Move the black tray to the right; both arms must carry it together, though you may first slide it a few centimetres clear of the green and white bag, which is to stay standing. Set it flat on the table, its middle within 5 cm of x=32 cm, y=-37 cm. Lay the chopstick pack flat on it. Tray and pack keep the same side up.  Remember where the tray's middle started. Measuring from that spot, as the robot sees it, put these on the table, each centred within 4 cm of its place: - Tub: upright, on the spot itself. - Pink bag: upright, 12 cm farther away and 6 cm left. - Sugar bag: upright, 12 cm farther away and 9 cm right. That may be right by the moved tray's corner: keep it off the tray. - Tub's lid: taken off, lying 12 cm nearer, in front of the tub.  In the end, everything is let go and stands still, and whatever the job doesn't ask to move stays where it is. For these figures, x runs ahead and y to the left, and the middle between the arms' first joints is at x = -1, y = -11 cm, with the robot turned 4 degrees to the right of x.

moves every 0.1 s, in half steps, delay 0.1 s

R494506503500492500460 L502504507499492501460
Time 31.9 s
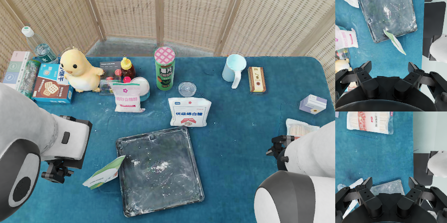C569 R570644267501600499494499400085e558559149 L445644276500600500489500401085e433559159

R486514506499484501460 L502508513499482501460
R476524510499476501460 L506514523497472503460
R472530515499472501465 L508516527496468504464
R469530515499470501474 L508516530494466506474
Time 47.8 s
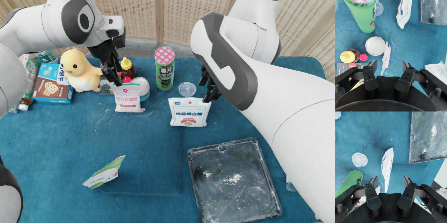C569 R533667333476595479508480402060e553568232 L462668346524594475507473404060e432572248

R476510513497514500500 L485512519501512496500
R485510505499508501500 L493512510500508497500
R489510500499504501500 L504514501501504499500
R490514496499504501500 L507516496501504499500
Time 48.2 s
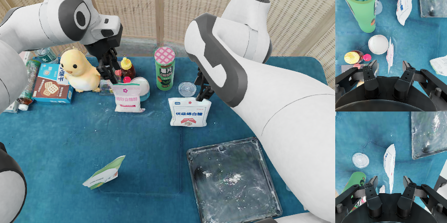C569 R530670334474594479501478402060e552570234 L460671348525593474500473404060e431575251

R490514499 L504516499
R489512497500504500500 L503514497501504499500
R490512499500506500500 L504514499
R491508497 L503512500
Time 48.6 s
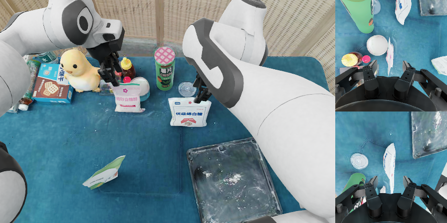C569 R529673334474594479498478403060e552570235 L461674347525593474497474404060e431575251

R493502499 L503508503
R494498500 L503502503
R496498499
R496498499
R496498499
hold
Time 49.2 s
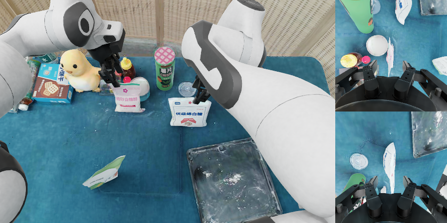C569 R528673334474594479497478403060e552570235 L461674348525593474497474403060e431575252

hold
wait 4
R497522497 L504522496499502499500
R494544494 L508542489
R490556493 L512554487
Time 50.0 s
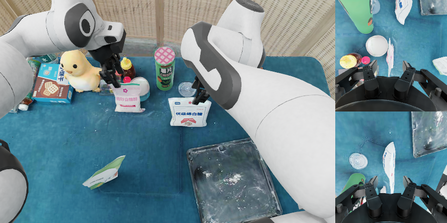C569 R527677333474594479497478403060e551571235 L462678347525593473496473404060e431576252

R489544495 L511542488
R491526495 L508526491
R494520494 L504520493
R499514499 L501514496
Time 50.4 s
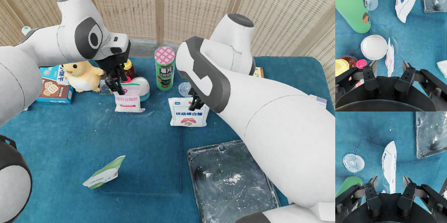C569 R525684332474594479497478403060e550572237 L464686345525593473496473404060e431577253

R497514500 L503512497
R497512500 L503510497
R496516499 L504516496
R496516499 L503516494
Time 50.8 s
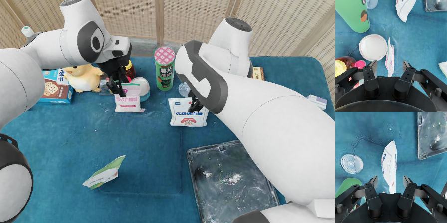C569 R525687331474594479497478403060e550573237 L464688344525593473496473404060e431578254

R496514499 L503514494
R496512499 L501512496
R497508500500498500460 L501506499501500499460
R499504501500498500460 L500502500500500500460
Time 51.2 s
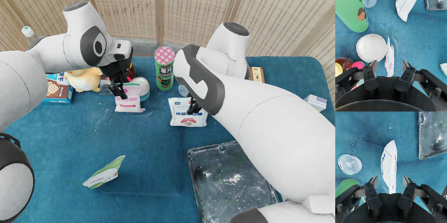C569 R524689331474594479497478403057e550573238 L465691344525593474496474404057e432578254

R501500501500500500460 L499498499500500500460
R501500501500500500460 L499498499500500500460
R501500501500500500463 L499500499500500500463
R500500500499500501472 L499500499500500500473
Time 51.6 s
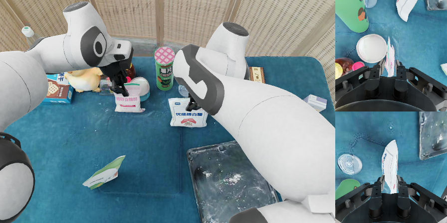C569 R524689331474594479497478402023e550573238 L465690344525593474497474404017e432578254

R500502500499500501478 L500500497500500500483
R500500500500500500478 L501498499500500500490
R500500500500500500478 L501498499500500500491
L500498500500500500491
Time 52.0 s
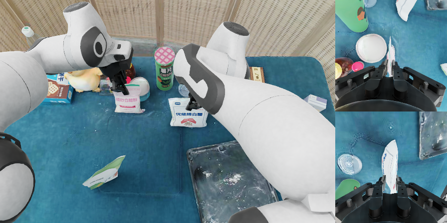C569 R524689331473594479498478403022e550573238 L465691343525593474497474404009e432577254

L500498500500500500491
hold
R500486500 L501480490
R500470500 L500460480
R496462487 L509458456
R491462475 L520470439
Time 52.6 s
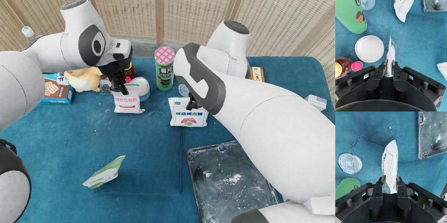C569 R524685330473594479498478403022e550572236 L465684340525593474497474404009e433574250

R492478473 L523492444501498499491
R491488472501502499490 L523496450
R490488470 L523496444
R486486459500504500490 L530498434
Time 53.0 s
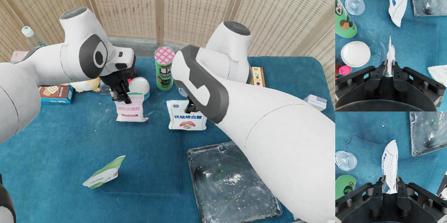C569 R522683324473594479497478403022e550568231 L470682328526593474497474404009e435566241

R487490462 L531500436
R489498468 L527500443500498500491
R490502473501502501490 L522500449
R491498483 L515498467
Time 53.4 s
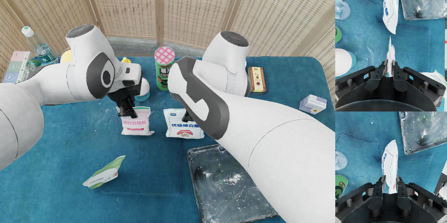C569 R519683316473594479496477403022e551565226 L476682315526593474497474404009e437561233

R496502490 L510512481
R497510494 L507522487
R497516494 L507528487
R496508499 L507516493
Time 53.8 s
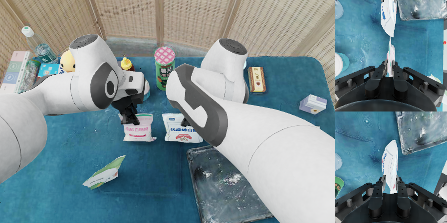C569 R519685314473594479495477403022e550564225 L478686311526593474498474404009e438560231

R497504503 L503510500
R497506503 L501512501
R497510503 L501516501
R497510503 L501516501
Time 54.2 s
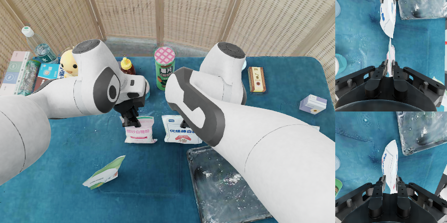C569 R519688314473594479495477403022e550564226 L478688311526593474498474404009e438561232

R499506504 L500514503
R499504504 L500510503
R500504503 L499510501
R500504503501502501534 L500504500500500500535
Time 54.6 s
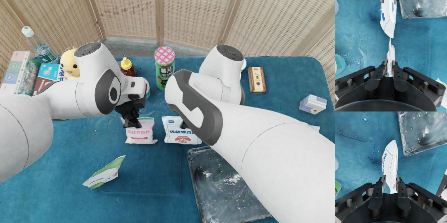C569 R519689314473594479495477403022e550565227 L478690311526593474498474404009e438562233

R500504503501502501534 L500502500500500500535
R500504503501502499533 L501502501500500500535
R499500501500500500525 L501502501500500500525
R497498503500500500516 L500502500500500500516
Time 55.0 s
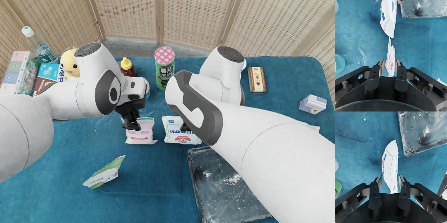C569 R519690314473594480494478403050e550565227 L478690311526593474498474403038e438562234

R499498501500500500507 L500502500500500500506
hold
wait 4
R507478504 L494480506
R513458510 L489460512
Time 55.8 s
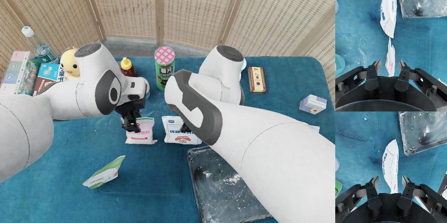C569 R519689314473594480494478403056e550564226 L478690311526593475498474403044e438561233

R524424515500500503500 L479428519
R529408516 L475414523501502501500
R527426490503498511500 L484438543504508501540
R519452463506498517500 L494468558508514500540
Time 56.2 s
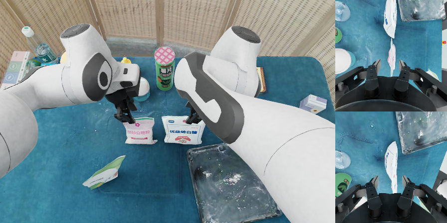C569 R524671317469593481496479402056e554561220 L474674317525594476496477403046e437560230

R516476452506498520500 L500492558507514498539
R515484450507498518500 L500498561507514498529
R509488447509498522500 L501494565508514500519
R509496439508498524500 L506500566508514500510
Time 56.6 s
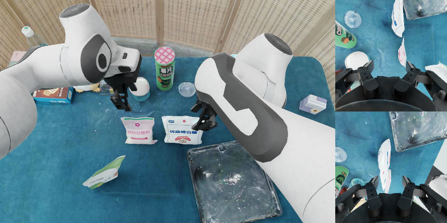C569 R526668307456588485500483401056e558556210 L474673331524595480485484402084e436564237

R510500440508498524500 L503508566508516500500
R509502445509498522500 L500510566510518498500
R507504446507498521500 L501508565510516498500
R506514448509500522529 L495530554510514498500
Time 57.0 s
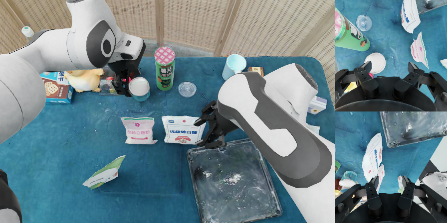C569 R528668295442581489504489401056e561553201 L475675345523596484473491404085e436570246

R502520452509498525529 L491548547511514500500
R503526453508498524525 L489552540510514498500
R502528463506498520516 L495548528506510500500
R499524472506498517507 L496538518504506501500
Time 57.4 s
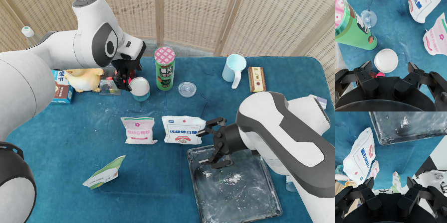C569 R529673286430571492506495400085e563553199 L473685352523597488464497407085e435576252

R498526476506500514500 L497536511504504501500
R500522480504500510500 L497530509503504500500
R500516486503500508500 L497522506
R498508493 L499510504
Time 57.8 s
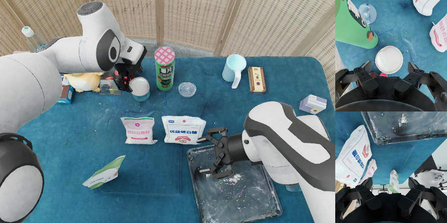C569 R529677281424565493507498400085e563553200 L473692354523597490462499408085e435579255

R500508494503500506500 L501510501
R500508492503498506500 L501510501
R500510489502500507500 L503516500
R500512492 L503516500
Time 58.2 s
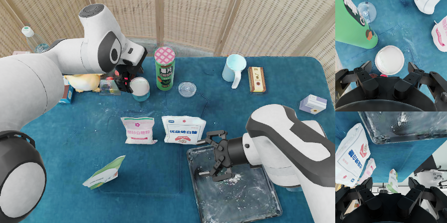C569 R529679280422562494507499400085e563553201 L473694354523597490462499408085e435580256

R500508492503500506500 L501514499
R500508492 L500510500
R501506496 L500506500
hold
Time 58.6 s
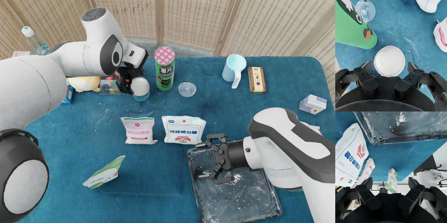C569 R529681279421560494507500400085e563554203 L474697354523597490462499408085e435581257

hold
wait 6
L501504499503502500500
L504510499
L504512499
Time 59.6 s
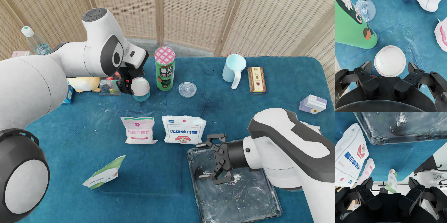C569 R529681279420560494507500400085e563554203 L474697354522597491461500408085e435582257

L503512500
L501512501
L503510500
L503512500
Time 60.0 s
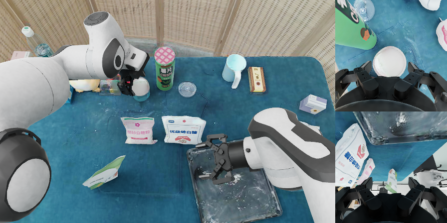C569 R529681279420560494507501400085e563554203 L475700354522597491461500408085e435582258

L503512500
L501510499
L503512500
L503512500
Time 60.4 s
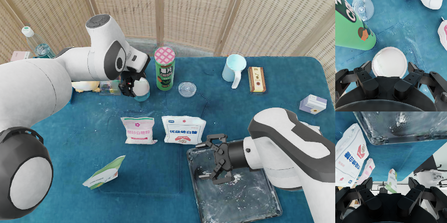C569 R529681279420560494507501400085e563554203 L475701354522597491461500408085e435583259

L503512500
L501506501500500500460
L500500500500500500460
L500498500500500500460
